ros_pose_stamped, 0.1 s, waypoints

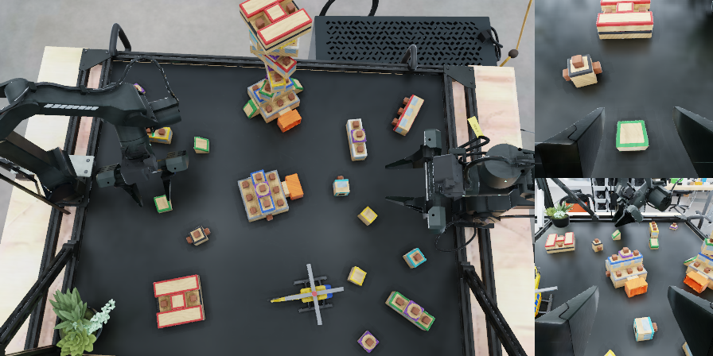R 2 -236 198, 1 94 -33, 100 -1 0, 57. L -22 249 70, -74 -22 -64, -26 97 -4, 56. Camera -223 -13 959, 28 2 -96, 5 -100 0
right_pose: {position: {x: 0.0024, y: -0.2358, z: 0.1978}, orientation: {x: -0.582, y: -0.573, z: -0.410, w: 0.406}}
right_gripper: {position: 0.0572}
left_pose: {position: {x: -0.0223, y: 0.2491, z: 0.0701}, orientation: {x: 0.109, y: -0.898, z: 0.071, w: 0.419}}
left_gripper: {position: 0.0564}

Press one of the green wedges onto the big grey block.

right_pose: {position: {x: 0.0026, y: -0.2361, z: 0.1982}, orientation: {x: -0.581, y: -0.574, z: -0.409, w: 0.407}}
right_gripper: {position: 0.0574}
left_pose: {position: {x: -0.0216, y: 0.2509, z: 0.0742}, orientation: {x: 0.105, y: -0.930, z: 0.095, w: 0.340}}
left_gripper: {position: 0.0578}
